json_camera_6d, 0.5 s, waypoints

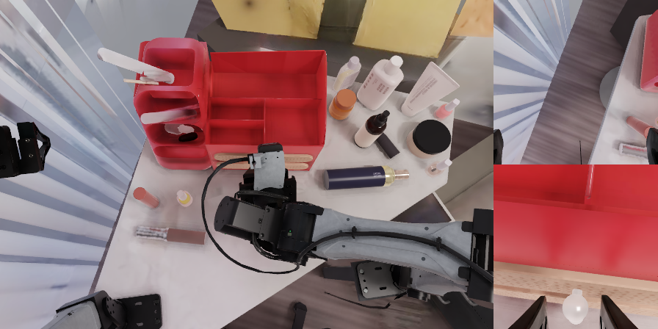R 32 6 715, -9 -61 79, 99 -13 2, 36. L -355 -28 532, -5 -19 98, 99 -10 4, 98. Camera 798, 0 -28 -96
{"right": {"position": [0.032, 0.006, 0.715], "rotation": [-0.087, -0.784, -0.614, 0.992, -0.127, 0.021], "gripper": 0.036}, "left": {"position": [-0.355, -0.028, 0.532], "rotation": [-0.094, -0.977, -0.193, 0.994, -0.103, 0.035], "gripper": 0.098}}

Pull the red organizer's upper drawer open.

{"right": {"position": [0.031, 0.005, 0.715], "rotation": [-0.095, -0.784, -0.613, 0.991, -0.133, 0.016], "gripper": 0.026}, "left": {"position": [-0.355, -0.028, 0.532], "rotation": [-0.094, -0.977, -0.194, 0.994, -0.103, 0.035], "gripper": 0.098}}
